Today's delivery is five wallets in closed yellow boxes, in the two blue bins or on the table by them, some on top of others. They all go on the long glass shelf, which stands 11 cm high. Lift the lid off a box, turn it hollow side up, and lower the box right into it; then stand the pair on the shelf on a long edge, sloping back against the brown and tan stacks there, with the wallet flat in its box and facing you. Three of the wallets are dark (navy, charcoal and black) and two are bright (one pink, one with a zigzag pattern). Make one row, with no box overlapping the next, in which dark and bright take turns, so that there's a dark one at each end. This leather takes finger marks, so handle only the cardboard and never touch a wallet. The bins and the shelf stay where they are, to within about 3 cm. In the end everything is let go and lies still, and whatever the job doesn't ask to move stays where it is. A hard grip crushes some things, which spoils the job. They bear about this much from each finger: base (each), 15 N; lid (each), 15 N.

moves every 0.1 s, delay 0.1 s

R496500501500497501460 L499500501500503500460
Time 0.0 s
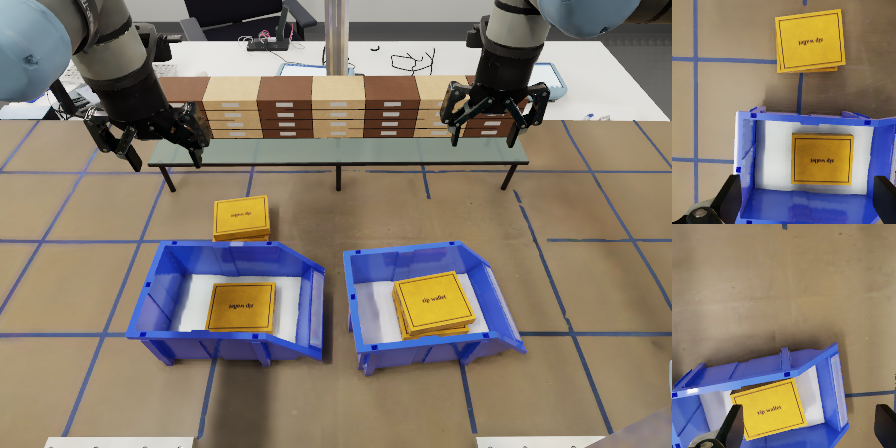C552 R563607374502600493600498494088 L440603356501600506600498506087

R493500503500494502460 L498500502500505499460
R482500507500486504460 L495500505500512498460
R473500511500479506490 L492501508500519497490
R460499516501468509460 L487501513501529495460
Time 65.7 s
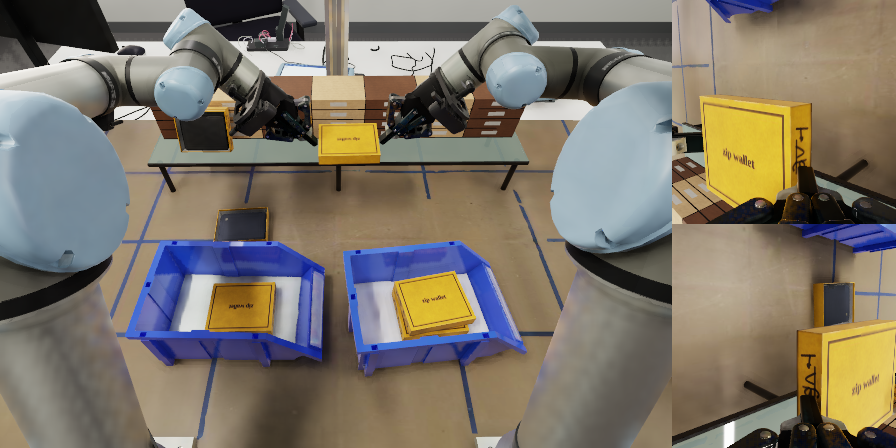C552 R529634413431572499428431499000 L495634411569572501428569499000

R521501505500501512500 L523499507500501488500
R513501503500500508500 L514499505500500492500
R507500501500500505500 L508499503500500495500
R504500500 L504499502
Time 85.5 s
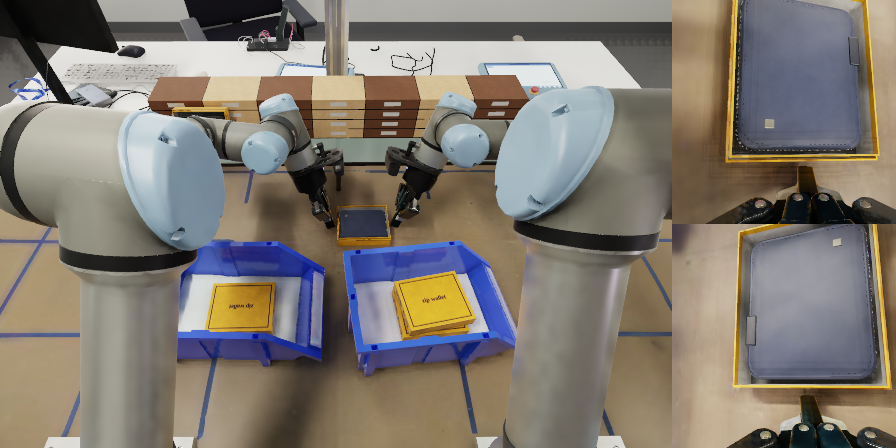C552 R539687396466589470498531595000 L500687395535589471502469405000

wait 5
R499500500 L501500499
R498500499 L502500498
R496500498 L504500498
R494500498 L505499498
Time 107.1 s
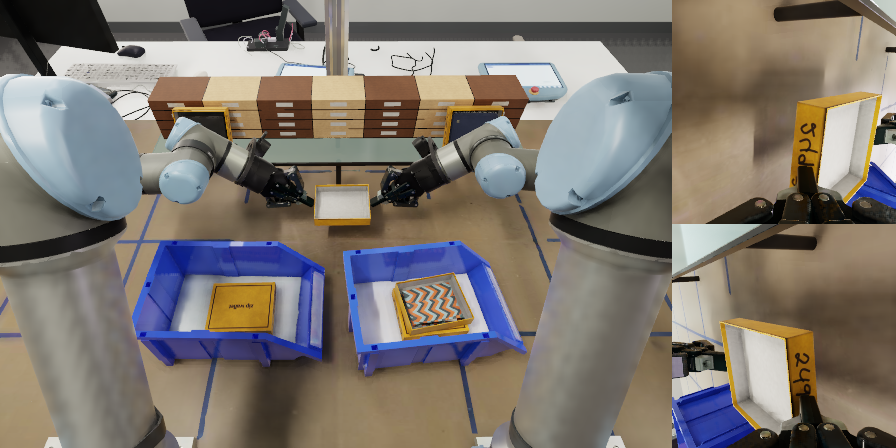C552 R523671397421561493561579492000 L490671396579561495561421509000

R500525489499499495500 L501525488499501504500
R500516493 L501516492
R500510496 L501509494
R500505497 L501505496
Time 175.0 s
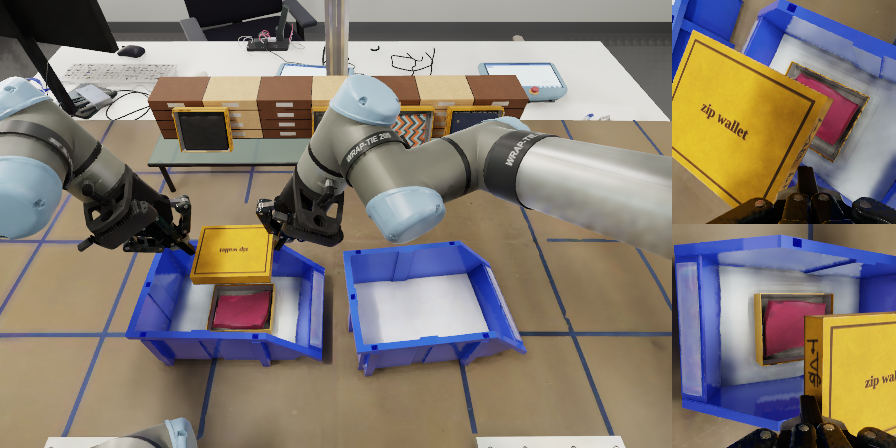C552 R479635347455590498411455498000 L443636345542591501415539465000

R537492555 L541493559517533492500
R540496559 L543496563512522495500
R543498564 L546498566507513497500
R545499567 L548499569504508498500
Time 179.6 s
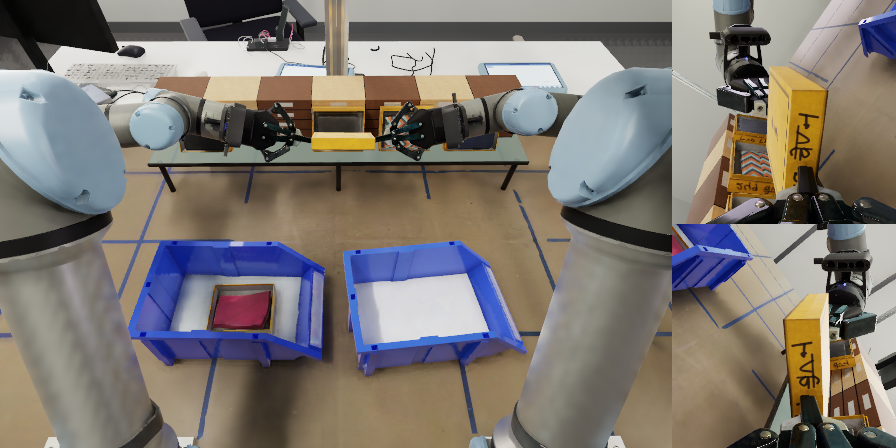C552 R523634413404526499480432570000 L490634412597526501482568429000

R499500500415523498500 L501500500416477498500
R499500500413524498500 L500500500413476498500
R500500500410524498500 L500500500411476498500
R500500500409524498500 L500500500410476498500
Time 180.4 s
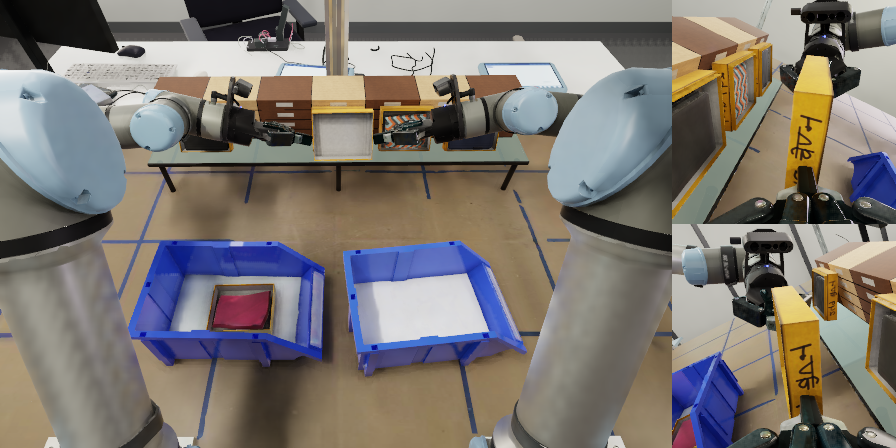C552 R523634414403526498514557581000 L490634412597526501516443420000

R500504498424521498500 L500503499424480499500
R499511494434518499500 L500510495434482499500
R499517490444515499500 L501517491444485499500
R500527485456512497500 L500528486456488502500
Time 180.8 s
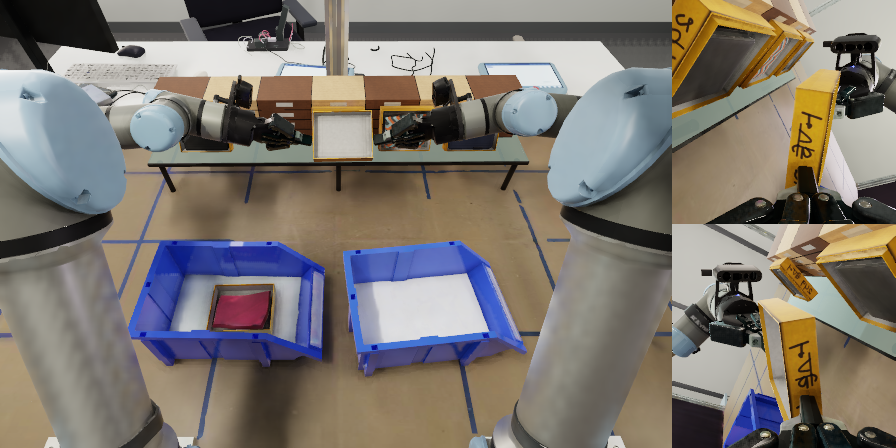C552 R523635413404526499525592531000 L490635412597526501525408470000

R500535482465510495500 L500536482466490504500
R501545477475507490500 L499545478476493509500
R501552474483505486500 L499551474483496513500
R501557470488502481500 L499557471488498518500
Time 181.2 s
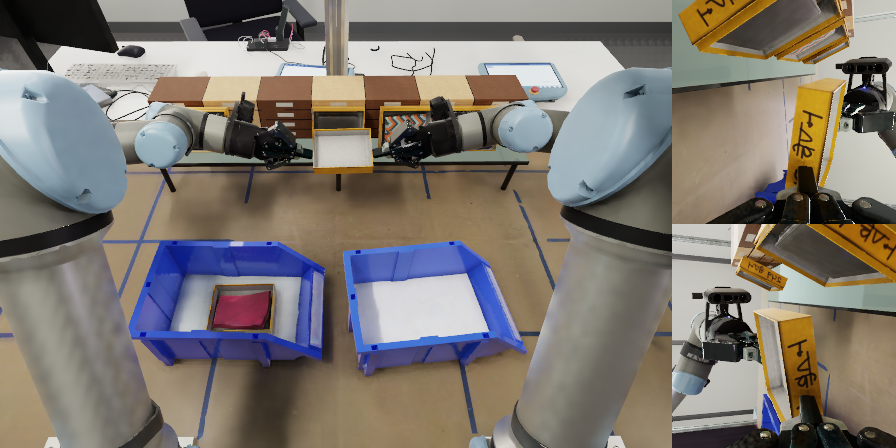C552 R523644409405531498531595502000 L490644407595531501531405498000

R502560468492501478500 L499560469490499521500
R501560467493500476500 L499562468492500523500
R501561467494499476500 L499561468493501524500
R501558469495499477500 L499557470494501523500
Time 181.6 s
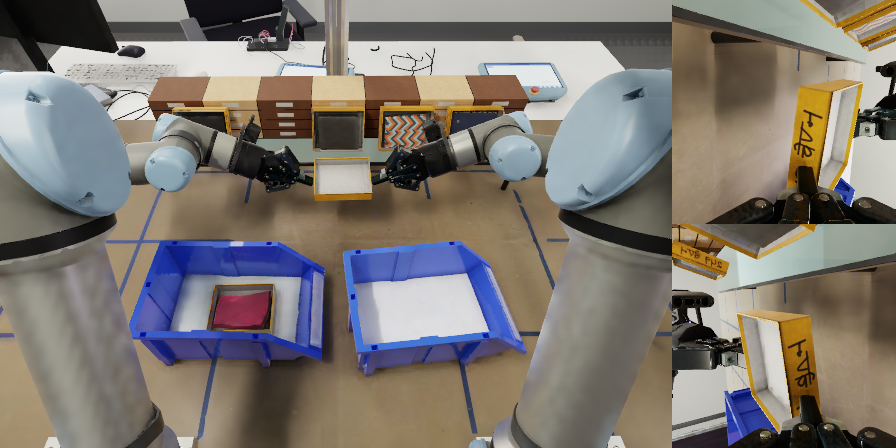C552 R523659401412547495548588495000 L490659400588547498547412506000

R501555470495499479500 L499554471494501521500
R500547474496499484500 L500547475495501517500
R500542477497499488500 L500542478496501513500
R500532482498499492500 L500533483498501508500
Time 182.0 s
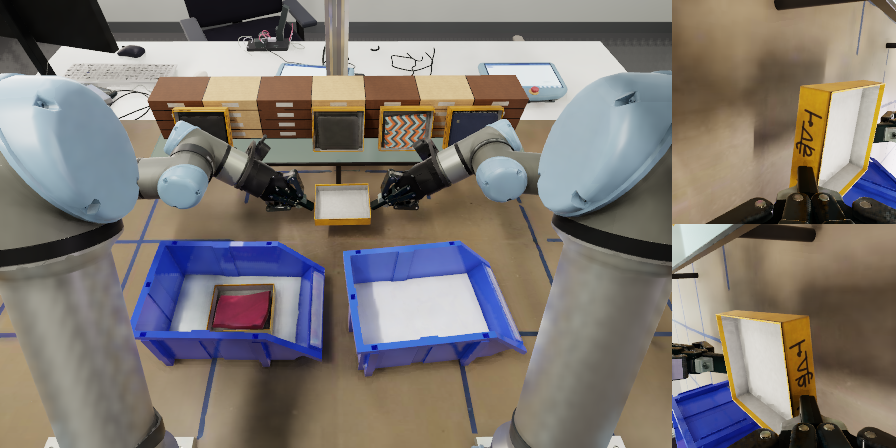C552 R524671395421561493561579493000 L490671393579561495561421509000

R500524486499499495500 L500525487499501505500
R500516491 L500516492
R500510494 L500509495
R499506496 L500505497
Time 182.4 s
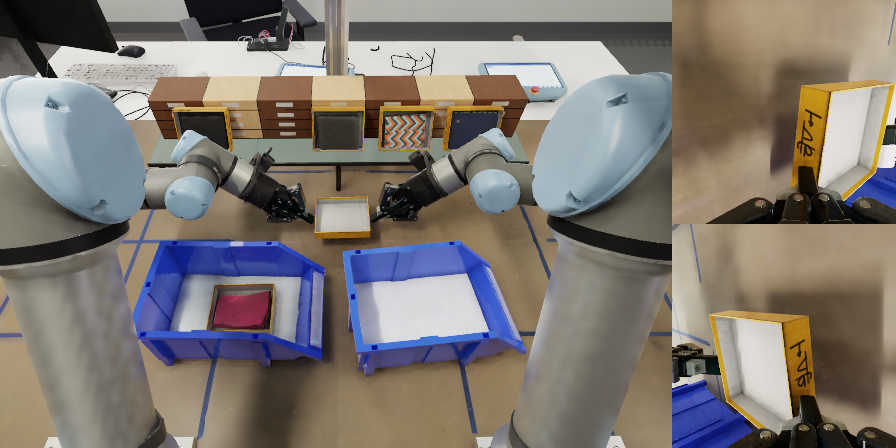C552 R524677392424564492565576493000 L490677391577564494564424509000

R499503497 L500502498
R499502498
R499501498
R499501498
R500501498
R500503498 L501503500
R500505498 L500505500
R500510498499500501500 L500510500499500500500
R499515498 L500514499
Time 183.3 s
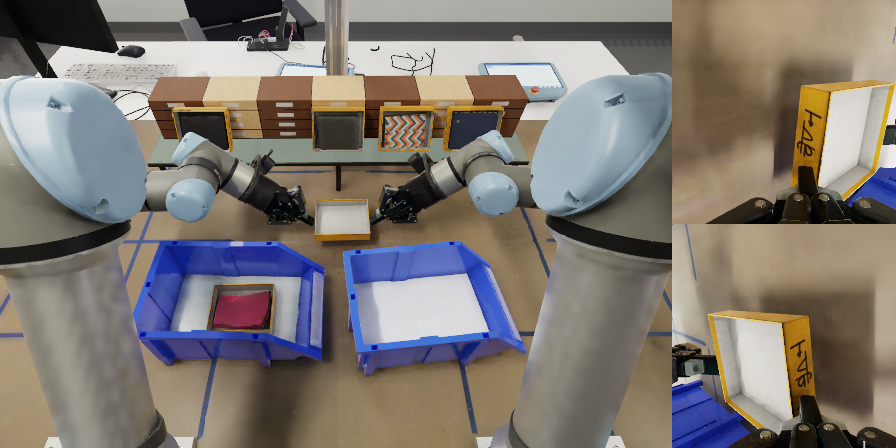C552 R524678392424564492565576493000 L490678390576564493565424509000

R499520498498500502500 L500518499498500501500
R499522499498500502500 L500520500
R499521499498500502500 L500520500
R500519499 L501518500498500501500
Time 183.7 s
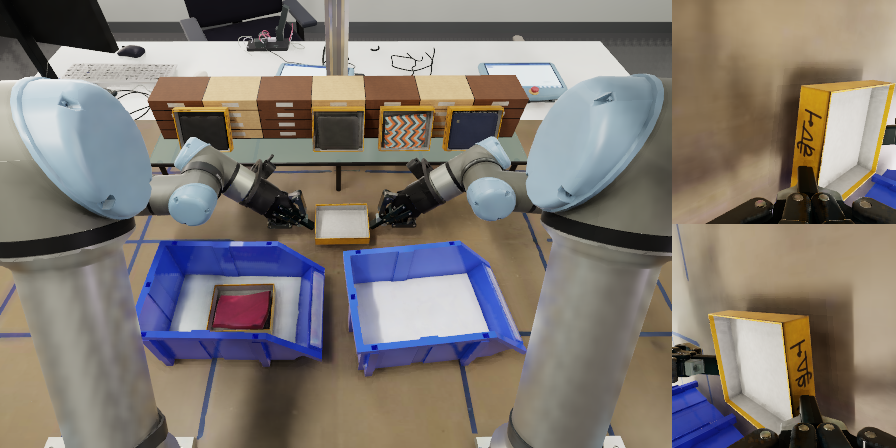C552 R524683391423563491564576491000 L489682390576565492565425511000

R501514499 L500513500
R502509499 L499508500
R504505500 L496505500
R507503500 L493502500
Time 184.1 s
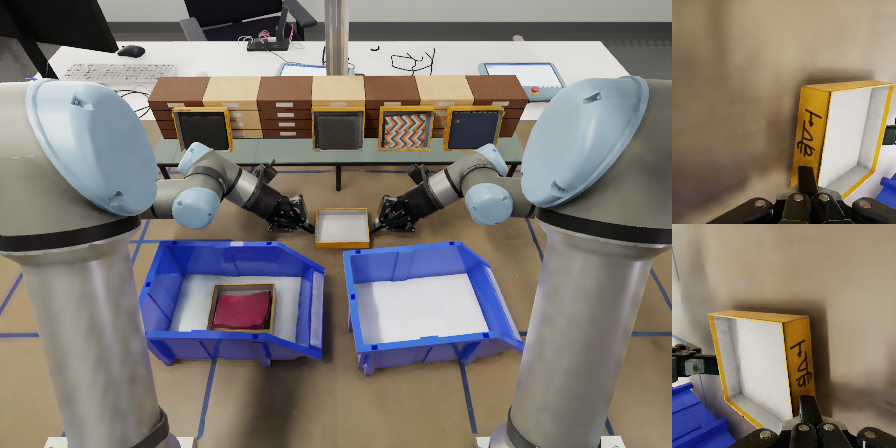C552 R524686391423563490564577491000 L490685390576565492565425511000

R507495499 L493494500
R506487499 L493487501
R504471499503498499500 L494471501504503501500
R503456499506495499500 L496456501507506503500
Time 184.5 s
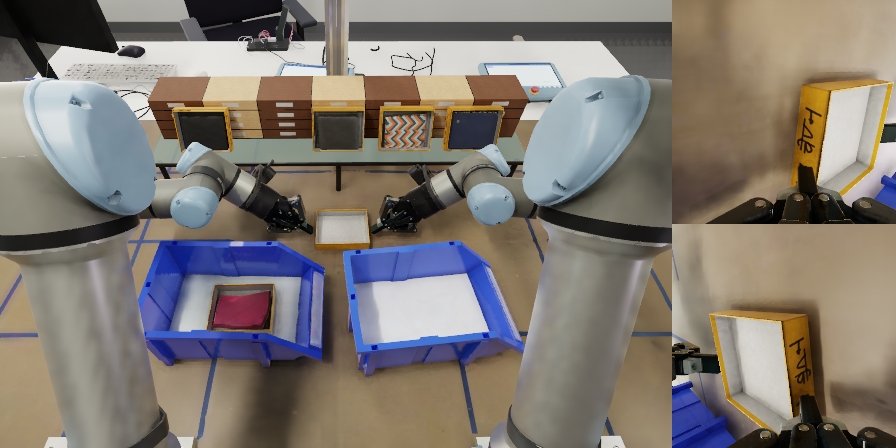C552 R525685391423563490563577491000 L488684390576565491566425512000

R502441499513490497500 L496441500513511505500
R501430498518485496500 L496429499518515507500
R494423491524479494500 L490423491523522510500
R487419484529474492500 L483419484528526512500
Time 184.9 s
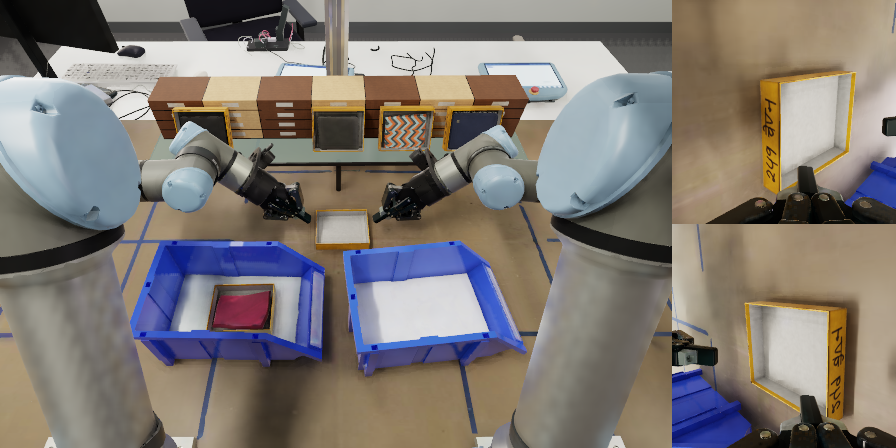C552 R525671391425566490566575505000 L487670390572569492569428497000

R476424471533469491500 L471424470531533514500
R466429460537465490500 L461430459534537516500
R454444446539460489500 L449446445535542517500
R445459435539457488500 L441460435535545519500
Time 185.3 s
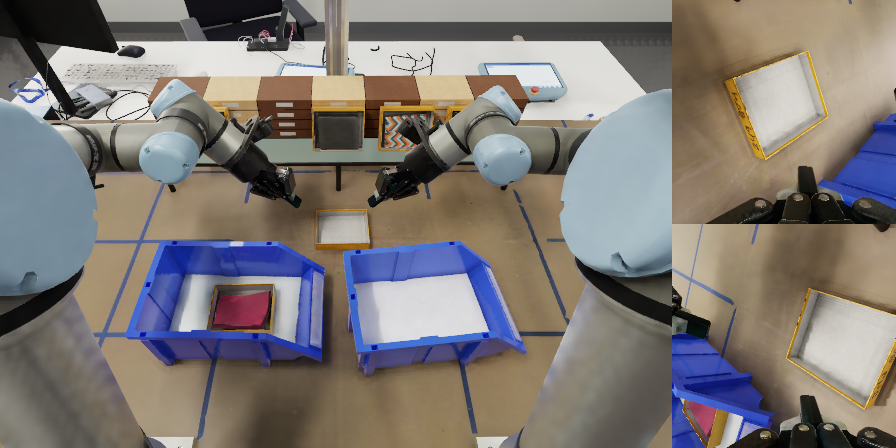C552 R519653384433574491565563542000 L481652382561579493571442460000

R437474426539455487500 L432475426533548519500
R431485420538453487500 L427486420531549520500
R428492417535453487500 L424494417528549520500
R427496415533454487500 L424498415525548520500
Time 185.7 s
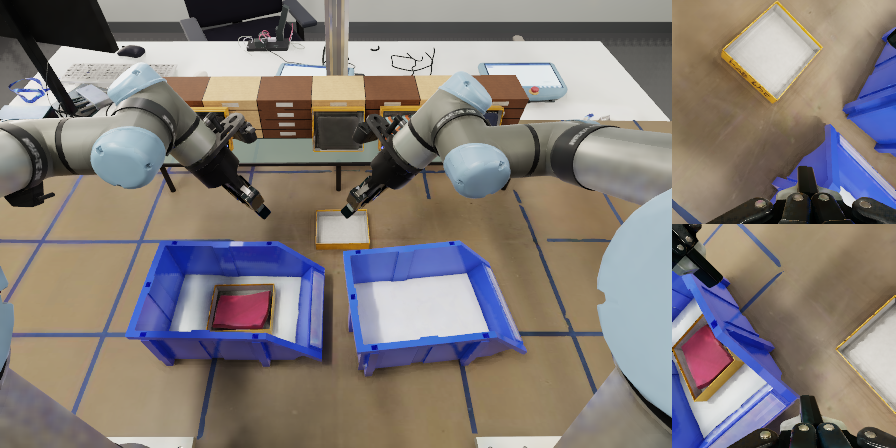C552 R503647367445584493547537580000 L464646365545589496554469422000

R430503419529457488500 L427504419521545519500
R434509423526460488500 L431510423518542518500
R442522432521466490500 L439522432514536515500
R450533441518470491500 L447534441511531513500
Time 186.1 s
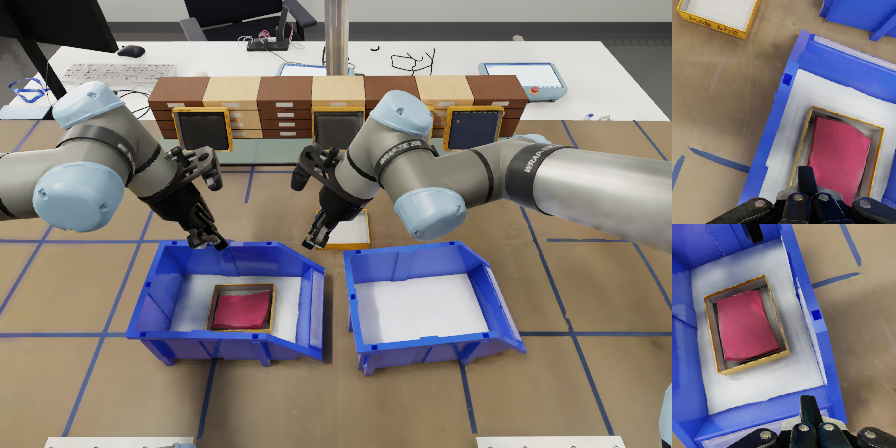C552 R485648348457590497517512598000 L447647346530595499524491403000

R463545455513478493500 L460546455508523510500
R473555467509484495500 L471554468506517507500
R484558479505490497500 L481556480503511505500
R491558488503494498500 L489556488502506503500
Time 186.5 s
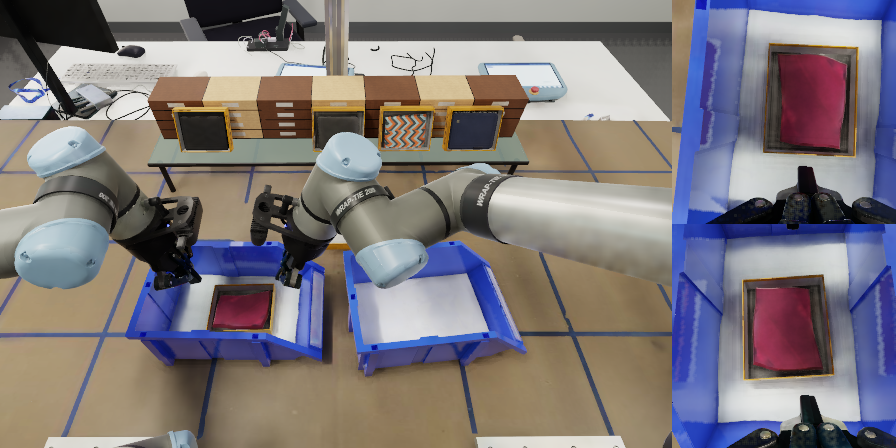C552 R476658338462592499500501600000 L438658336522598500506499400000

R496548493501497499500 L494547494501503502500
R499538496 L496537497
R501525498 L498524498
R501516499 L498515499
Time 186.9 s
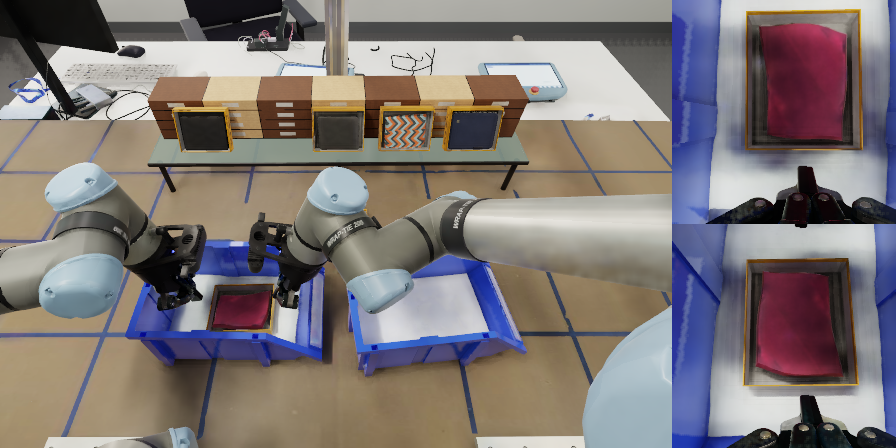C552 R475669336463593499497500600000 L437669335521598501503500400000

R501509499 L499508499
R501505499 L499504499
R502503499 L499502499
R502502499
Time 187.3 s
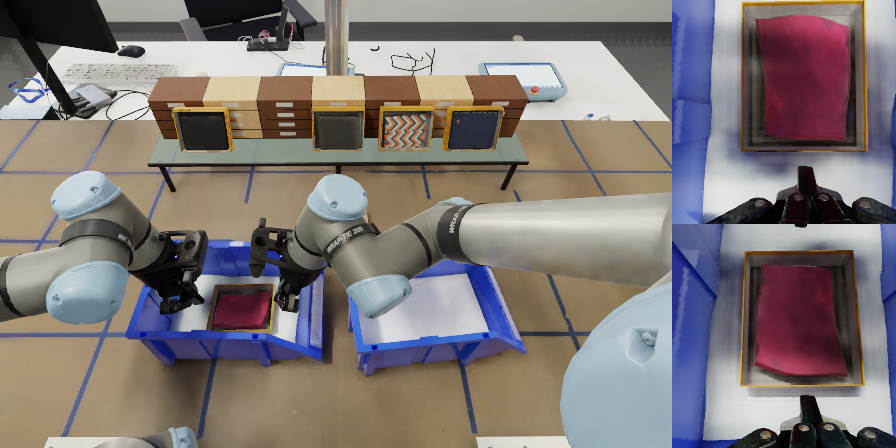C552 R475671336463593499497500600000 L436671334520598501503500400000

R502501499
hold
hold
hold
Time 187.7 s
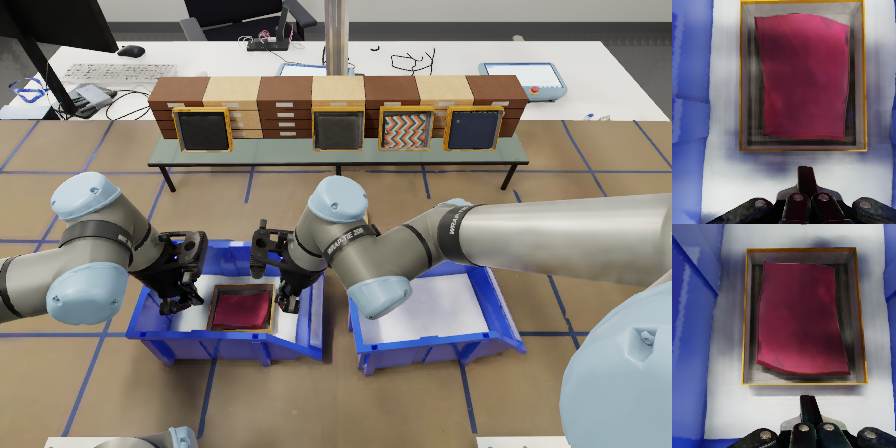C552 R476671336463593499497500600000 L436671334520598501503500400000

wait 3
R499502500 L500502500
R499505500 L500505500
R499509500 L500509501
R499513500 L500513501
R500516500 L500515501
R500514500 L500513500
R500515499 L500513500
